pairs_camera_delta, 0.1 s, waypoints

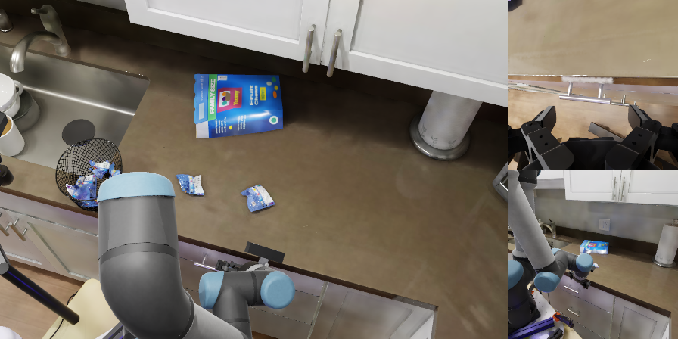R -41 259 1458, -32 1 95, 90 33 30, 85. Camera 1371, 0 -51 -86

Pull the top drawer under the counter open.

position x=-17 y=+4 z=+7 rotation rx=+4.1 ry=-0.2 rz=-3.0
